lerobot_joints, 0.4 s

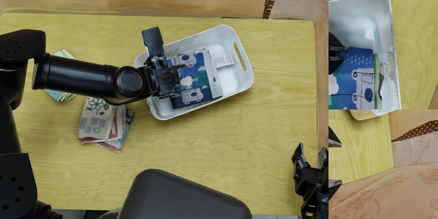R joints 43 -21 -13 -141 -24 42 1, 330 -286 186, 81 14 -58, 16 -99 -1, 51. L joints -54 41 -98 -102 142 -17 59, 395 123 66, 20 -4 -98, 55 -82 14, 9. Camera 149 39 1168, 15 6 -99, 36 -93 0
{"right_j1.pos": 43.2, "right_j2.pos": -20.8, "right_j3.pos": -13.2, "right_j4.pos": -140.9, "right_j5.pos": -23.7, "right_j6.pos": 42.2, "right_j7.pos": 1.4, "right_grip.pos": 48, "left_j1.pos": -54.0, "left_j2.pos": 41.3, "left_j3.pos": -97.8, "left_j4.pos": -101.5, "left_j5.pos": 141.8, "left_j6.pos": -17.1, "left_j7.pos": 59.2, "left_grip.pos": 9}

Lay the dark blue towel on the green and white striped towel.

{"right_j1.pos": 43.2, "right_j2.pos": -20.8, "right_j3.pos": -13.2, "right_j4.pos": -140.9, "right_j5.pos": -23.7, "right_j6.pos": 42.2, "right_j7.pos": 1.4, "right_grip.pos": 47, "left_j1.pos": -54.2, "left_j2.pos": 41.7, "left_j3.pos": -97.3, "left_j4.pos": -102.4, "left_j5.pos": 142.2, "left_j6.pos": -16.8, "left_j7.pos": 60.0, "left_grip.pos": 28}
